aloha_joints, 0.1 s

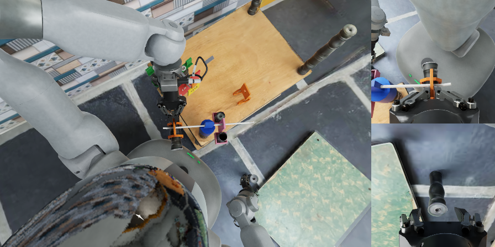R joints -57 24 -31 121 -93 -4 -60, 299 -292 173, 48 -13 -87, 26 97 0, 69. L joints 73 56 -40 -125 -65 -23 62, 215 139 560, -35 -35 -87, -72 69 1, 6. Camera 128 8 1257, 16 14 -98, 67 -75 0
[1.279, 0.979, -0.707, -2.187, -1.127, -0.401, 1.088, 0.06, -1.001, 0.421, -0.534, 2.108, -1.620, -0.066, -1.044, 0.71]

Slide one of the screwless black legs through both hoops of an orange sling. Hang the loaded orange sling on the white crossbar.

[1.310, 0.992, -0.725, -2.172, -1.130, -0.398, 1.073, 0.00, -1.001, 0.421, -0.534, 2.108, -1.620, -0.066, -1.044, 0.72]
